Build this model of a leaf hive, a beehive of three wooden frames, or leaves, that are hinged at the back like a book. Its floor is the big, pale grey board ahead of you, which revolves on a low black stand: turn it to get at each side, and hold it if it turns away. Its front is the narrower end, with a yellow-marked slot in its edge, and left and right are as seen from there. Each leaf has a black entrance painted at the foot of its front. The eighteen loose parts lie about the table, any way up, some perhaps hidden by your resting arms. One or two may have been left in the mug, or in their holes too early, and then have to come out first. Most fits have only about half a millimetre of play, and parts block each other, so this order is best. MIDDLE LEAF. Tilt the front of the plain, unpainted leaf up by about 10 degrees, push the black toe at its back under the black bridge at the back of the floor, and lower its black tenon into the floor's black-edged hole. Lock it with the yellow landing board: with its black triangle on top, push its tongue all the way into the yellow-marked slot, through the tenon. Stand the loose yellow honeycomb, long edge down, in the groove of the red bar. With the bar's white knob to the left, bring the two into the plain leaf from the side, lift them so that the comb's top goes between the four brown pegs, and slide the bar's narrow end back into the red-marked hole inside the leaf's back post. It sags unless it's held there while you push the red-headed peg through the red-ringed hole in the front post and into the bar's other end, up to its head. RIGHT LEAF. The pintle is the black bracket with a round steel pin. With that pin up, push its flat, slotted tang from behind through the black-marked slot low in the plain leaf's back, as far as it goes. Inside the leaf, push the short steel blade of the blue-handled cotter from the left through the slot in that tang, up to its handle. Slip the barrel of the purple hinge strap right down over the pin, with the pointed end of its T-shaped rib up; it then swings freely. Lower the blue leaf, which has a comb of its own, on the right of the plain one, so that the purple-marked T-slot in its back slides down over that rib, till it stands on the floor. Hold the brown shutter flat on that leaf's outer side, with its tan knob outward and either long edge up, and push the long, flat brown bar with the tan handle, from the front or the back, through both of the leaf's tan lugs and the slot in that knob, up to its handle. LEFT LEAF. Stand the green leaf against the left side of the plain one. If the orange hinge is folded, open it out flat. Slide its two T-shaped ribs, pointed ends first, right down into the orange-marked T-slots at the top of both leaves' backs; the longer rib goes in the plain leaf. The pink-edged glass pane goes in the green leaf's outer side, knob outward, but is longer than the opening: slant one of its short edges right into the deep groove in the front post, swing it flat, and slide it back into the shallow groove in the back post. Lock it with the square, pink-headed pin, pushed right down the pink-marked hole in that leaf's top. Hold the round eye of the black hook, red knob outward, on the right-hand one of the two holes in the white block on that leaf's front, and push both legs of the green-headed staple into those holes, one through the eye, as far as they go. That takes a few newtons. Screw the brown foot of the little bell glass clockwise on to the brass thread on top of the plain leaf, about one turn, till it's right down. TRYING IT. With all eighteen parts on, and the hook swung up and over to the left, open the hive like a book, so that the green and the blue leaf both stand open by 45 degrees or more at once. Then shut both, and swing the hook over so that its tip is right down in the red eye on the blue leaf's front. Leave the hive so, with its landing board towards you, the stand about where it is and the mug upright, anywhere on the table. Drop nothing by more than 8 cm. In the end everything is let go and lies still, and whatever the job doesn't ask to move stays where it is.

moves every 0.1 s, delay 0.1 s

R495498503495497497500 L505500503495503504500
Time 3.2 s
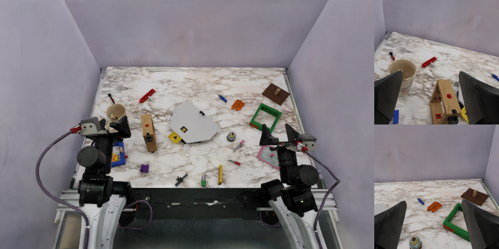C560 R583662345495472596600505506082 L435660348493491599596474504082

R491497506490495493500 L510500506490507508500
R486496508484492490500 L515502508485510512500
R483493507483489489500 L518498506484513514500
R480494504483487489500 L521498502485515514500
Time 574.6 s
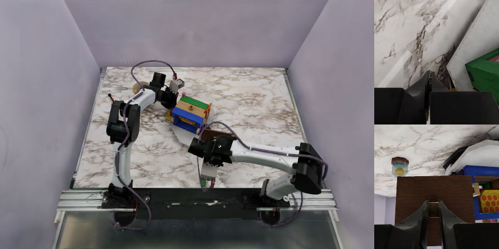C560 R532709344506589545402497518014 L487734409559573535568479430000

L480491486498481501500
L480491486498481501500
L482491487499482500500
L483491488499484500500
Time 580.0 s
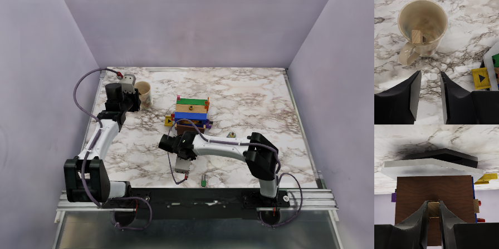C560 R505717355508587549401501514014 L443695393517547586598494483027

L488483512511499504500
L489486511509499504500
L491489510507499503500
L491490510507499503500
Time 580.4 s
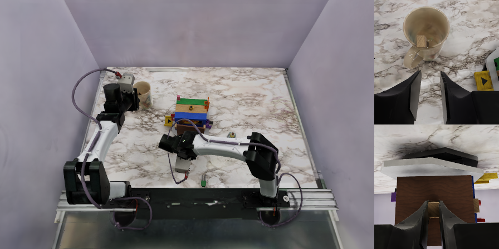C560 R505717355508586550401501514014 L442693394517544588598496483027

L491491510506499503500
L491491510506499503500
L492492509505499502500
L495495507504500501500
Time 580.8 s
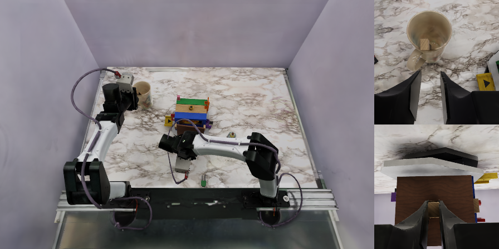C560 R505717355508586550401501514014 L441691395515541590599498484027

L498498505
L500500503
L501503501
L501505500
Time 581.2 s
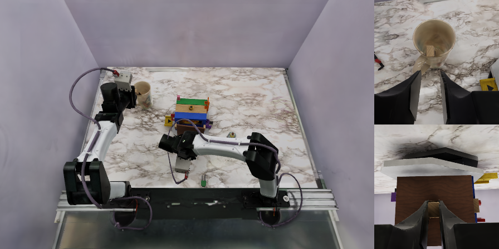C560 R505717355508586550401501514014 L440689396515538591599500484027

L501505500
L501504500
L501503500
hold
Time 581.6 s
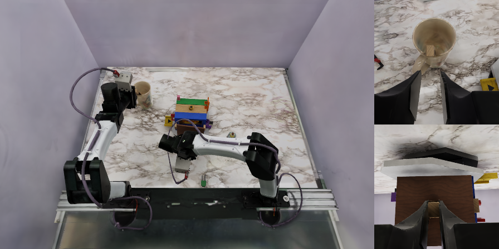C560 R505717355508586550401501514014 L440691396515539591599500484027

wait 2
R500500502 L501501500499499501500
R500500504 L501501502498499503500
R500500506 L501501503497498504500
R500500507 L500501504496497505500
R499501508 L501496505497497506500
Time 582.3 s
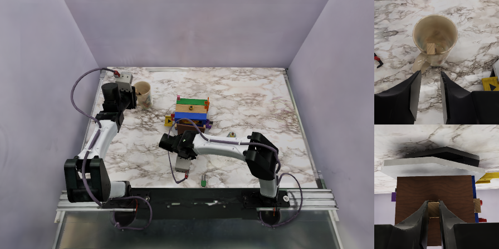C560 R506717356508586550401501515014 L439693397513543590599500486027

R498500508 L503493505498498506500
R497500507 L502492505498498507500
R496500507 L501494505498498507500
R495499505 L501495505497498507500
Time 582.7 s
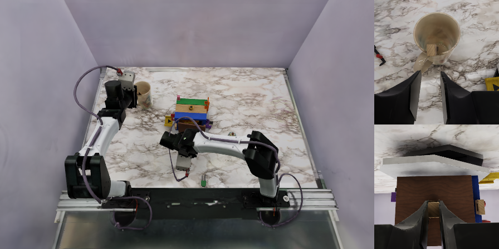C560 R506717358509586550401502515014 L440693398509546589599505487027

R494499504 L501495505497498507500
R492498503 L502494505497498507500
R491497503 L502494505498497507500
R492496503 L502494505498498506500
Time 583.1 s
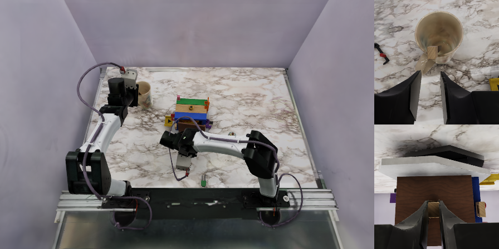C560 R506718358509586549401502515014 L440694399506549587599509488027

R494497502 L501495505498498505500
R495497501 L500495506499498504500
R495497501 L501496507500499503500
R495497501 L502496507
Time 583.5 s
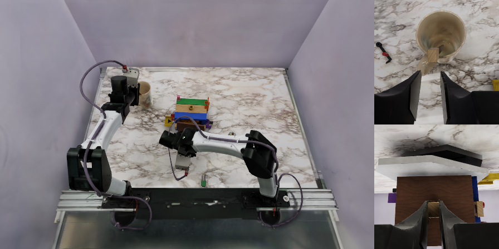C560 R505718358509586550401502515014 L439695400503551586599512490027

R495497501 L503495509
R497499500 L503492508502500502500
L503489507503500502500
L503487506503500502500
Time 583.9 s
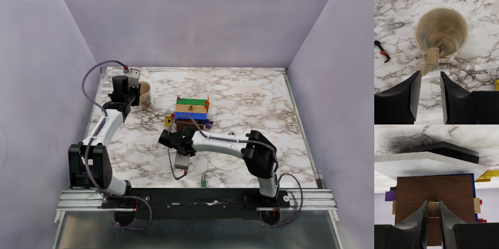C560 R504717359508586550401501514014 L439697401503553585599512489027

L503486505504500502500
L503486505504500502500
L504487505503500502500
L503488505503500501500
L502491504
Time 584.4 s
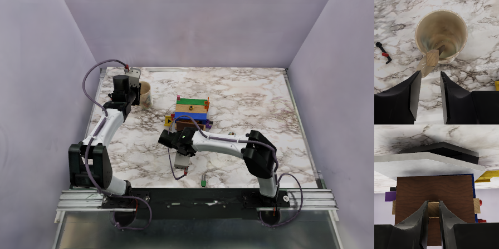C560 R504717359508586550401501514014 L440694402502551586598514489027

L499498501
L499502499
L500502499
L500502499
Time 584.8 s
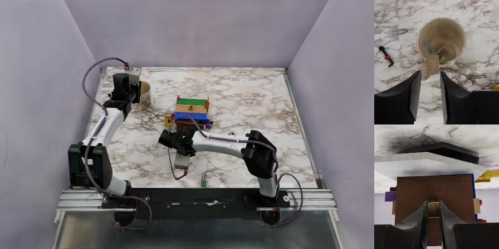C560 R504717359508587550401500514014 L440693403502550586598514490027

L500502499
hold
L500502499
L500502499
hold
hold
L500502499
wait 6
R500500502
R501501504
R500501505
R501501507
R501500506500498499490
R501499505
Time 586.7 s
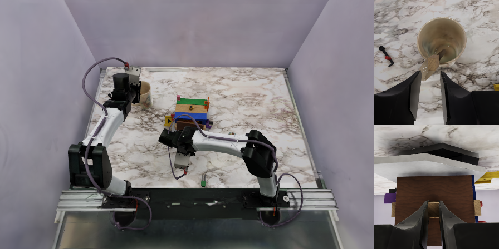C560 R504718360507587549401500515014 L440693403502550586598514490027

R501499504501497499490
R501498503501496499490
R502499503501496499490
R502497503501496499490
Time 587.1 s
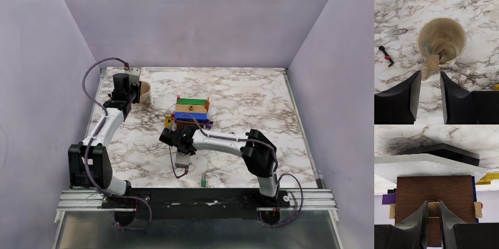C560 R504719361507587549401501512014 L440694403502551586598514490027

R501495503502496500490
R502495502501495500490
R502495502501495500490
R502495502501495500490
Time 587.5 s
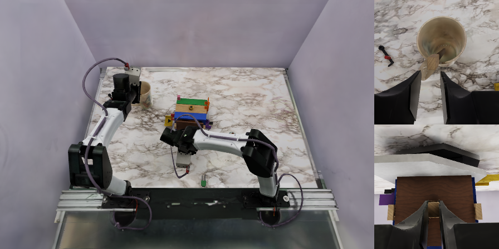C560 R504719361506587550400501509014 L440694403502551586598514490027

R502496501500496500490
R502496500
R502496500
R502496499
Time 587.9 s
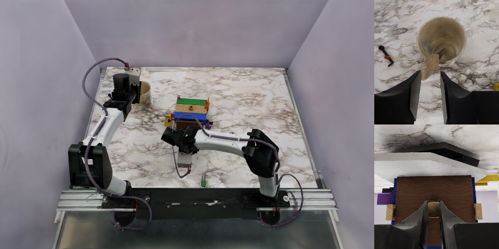C560 R504719362505586550400502507014 L440694403502551586598514490027

R502496499
R502496499
R502496499
R501496498
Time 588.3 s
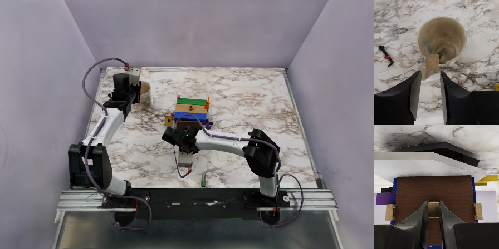C560 R504719362504587550400502505014 L440694403502551586598514490027

R501496498
R501496499
R502496500
R502496500
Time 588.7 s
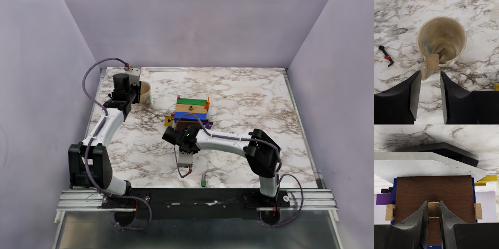C560 R504718362503587549400501505014 L440694403502551586598514490027

R502497500
R501498500
hold
hold
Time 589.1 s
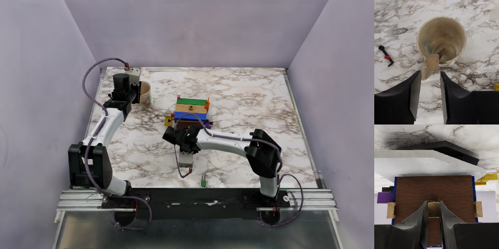C560 R505718362504587549400501505014 L440694403502551586598514490027

hold
hold
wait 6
R500499502 L500500500501500499500
R500499502501500500490 L500500501502501498500
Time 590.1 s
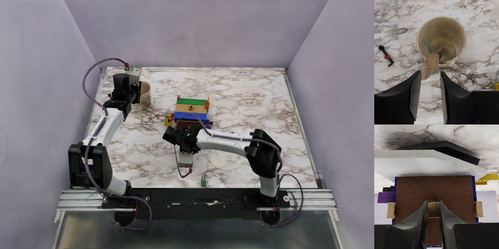C560 R505718362504587549400501506014 L440694403502551586598514490027

R499499503 L500500501502501497500
R499499503 L501496503504502496500
R499499503502500501490 L503493505506502495500
R498499503 L502492506506502494500
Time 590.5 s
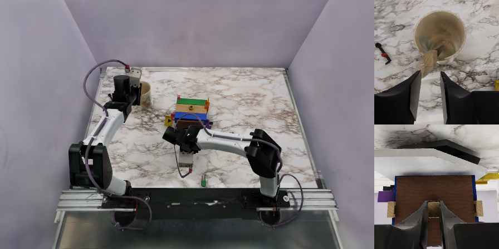C560 R505718362504587550400501506014 L440697402503552586599513489027

R498500502 L502491506507502493500
R498500502 L502489506507502493500
R498500502 L502489506507502493500
R498500502 L503489505507502493500
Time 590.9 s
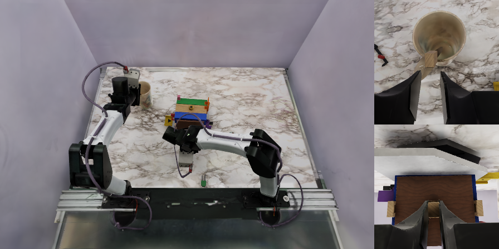C560 R505717362504586550400502506014 L440698402506550586599509488027

R498500502 L503488506508503493500
R498501501 L503488505508503493500
R498501500 L503487505508503493500
R499502500 L504486505508502493500
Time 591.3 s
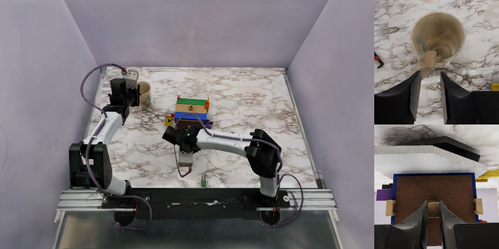C560 R505717363504586551400501506014 L440699403509548587599505487027

R500502500 L504485506508502493500
R500502500 L503485505508502493500
L502485505508503494500
R500502499 L502486505507503494500
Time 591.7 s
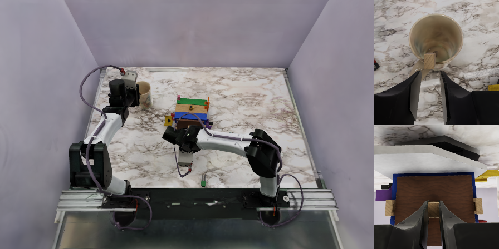C560 R505717363503586551400500506014 L440699403512545589599501486027

R500502499 L503487507507502495500
R500502499 L504487509506502496500
L504490510505502497500
L504493511504501497500
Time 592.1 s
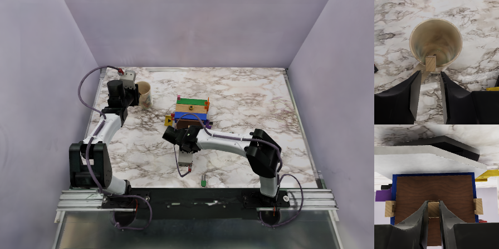C560 R505717363503586552400500506014 L440698404513542590599499486027

L504495512504501498500
L504496513503501498500
L504494512503501498500
L502491511504501498500
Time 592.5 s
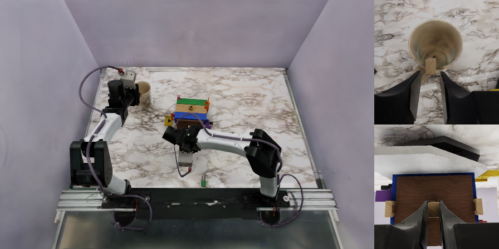C560 R505717363503586552400500506014 L441700405514543589599499486027

L502488510504501498500
L502486510505501498500
L503486509505501498500
L503486509505501498500
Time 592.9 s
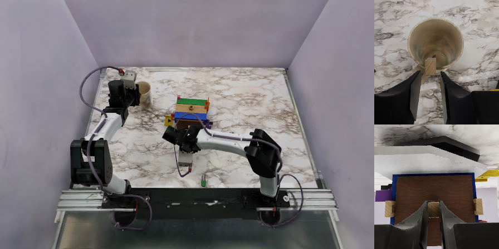C560 R505717363503586552400500506014 L441700405514542590599498486027

L503487509504501498500
L502489507503501499500
L502492505
L501496501
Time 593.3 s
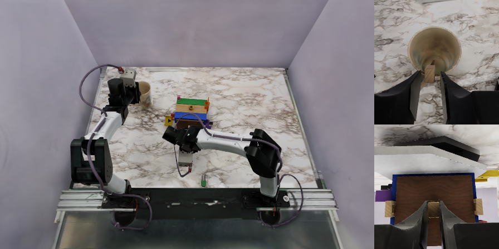C560 R505717363503586551400500506014 L441697408515539591599498485027

hold
hold
hold
L499501499500500500472
R501501500 L500501499500500500472
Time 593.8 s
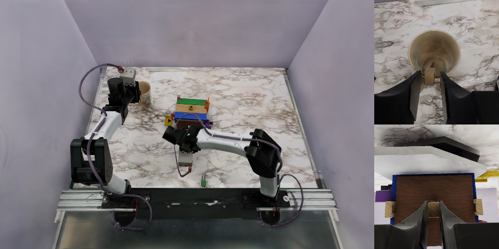C560 R505717363503586551400500506014 L441696408515539591599498485017

L500501499500500500483
R502501501 L501502499499500500489
R501500502 L500502499499500500489
R501499503 L500502499499500500489
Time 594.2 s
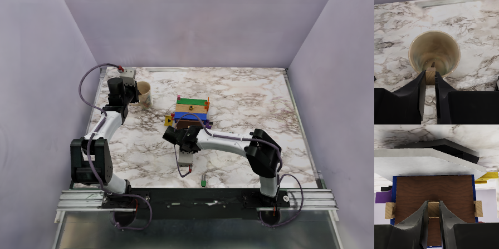C560 R505718362503586550400501505014 L441696408515538591599498485011

R501498504 L499502499
R501498505 L500502499
R501498505 L500502499
R501498505 L501502499
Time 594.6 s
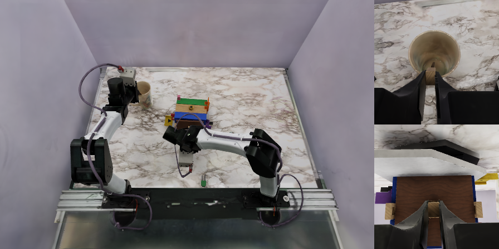C560 R505718363503587550400501505014 L441696408515539591599498485011

R501498504
R501498504
R501498504
R500498504
R500498503
R500498503
R500498503
R500498503
R500498503
R500498503
R500498503
R500498503
R500498502
R500498502
R500498502
R500498502
R500498502
R500498502 L499494499
R500498501 L499487499
R500498501 L500480499
R499498500 L501474499
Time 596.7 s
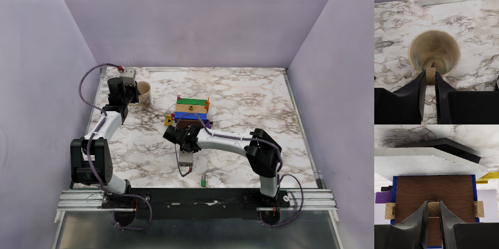C560 R505718363503586551400501506014 L441696408515540590599497485011

R499498499 L501464499
R499498499 L500455499
R499498499 L500446499503500500490
R499498499 L500439498504500500490
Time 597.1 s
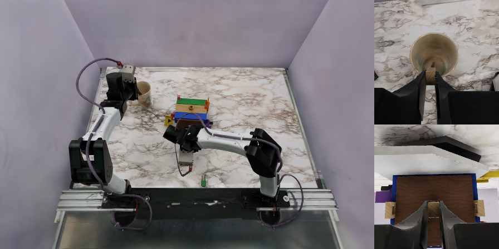C560 R505718364503586551400500506014 L441689408515542589599497485011

R499498499 L500438496504500500490
R499498499 L500440494503500500490
L500446493
L500452493
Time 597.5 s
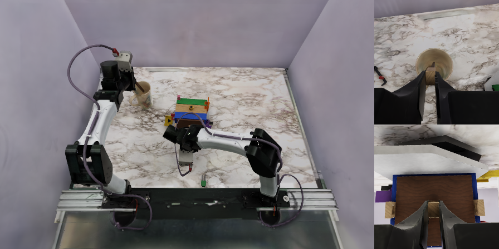C560 R505717364503586551400500506014 L441674409515540590599497485011

L500460493
L500474493
L501480494
L500483496
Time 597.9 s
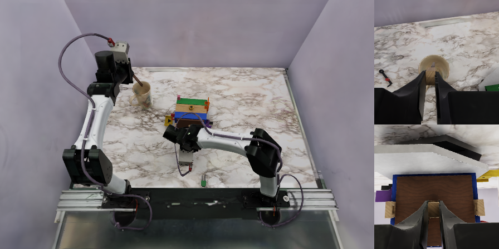C560 R505717364503586551400500506014 L441665408515540590599497485011

L500479497
L500478500
L500482501
L500486501
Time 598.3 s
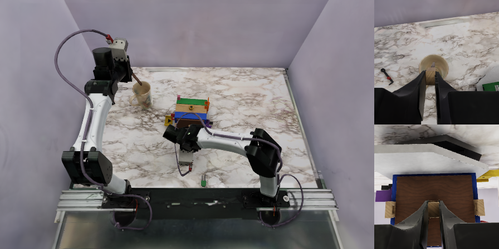C560 R505717364503586551400500506014 L441660407515539591599497485011

L501487501
L500487501
L500488501
L500490501
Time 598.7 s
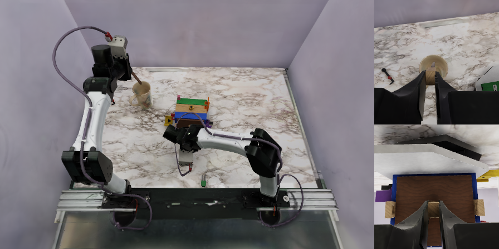C560 R505717364503586551400500506014 L442658407515540590599497485011

L500492501
L500493502
L500493502
L500494502
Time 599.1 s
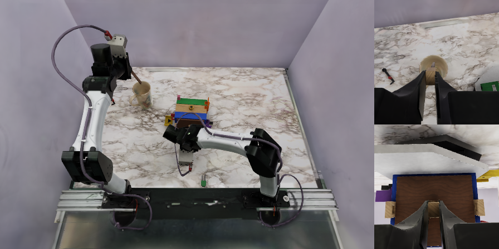C560 R505717364503586551400500506014 L442657407515540590599497485011

L500497501
hold
hold
hold
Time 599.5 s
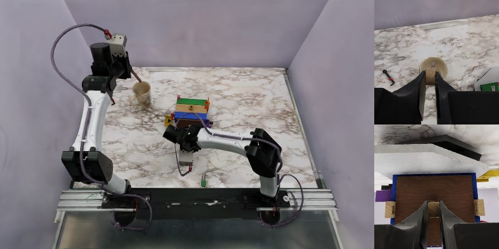C560 R505717364503586551400500506014 L442657407515539591599497484011

L490498489495499497490
R500500500 L480496478489498494490
R500501500 L480496477489497494490
L483499473488497493490
L491507470486499492490
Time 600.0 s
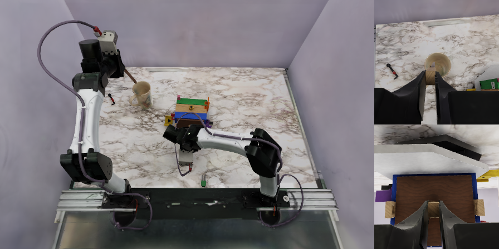C560 R505717364503586551400500506014 L434652403513543589599493489011

L496512473485500491490
R500502500 L497511477487499491490
L498518485487498491490
L502528490486498490490
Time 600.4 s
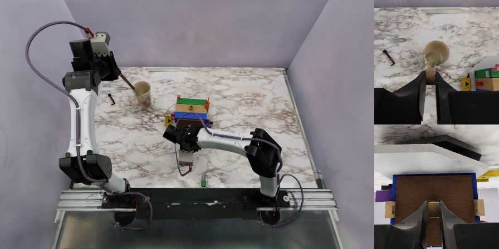C560 R505717364503586551400500506014 L432654397516551585598484491011

L502539493483496488490
L501545493480495485490
L500550491478493483490
L501555488475492482490
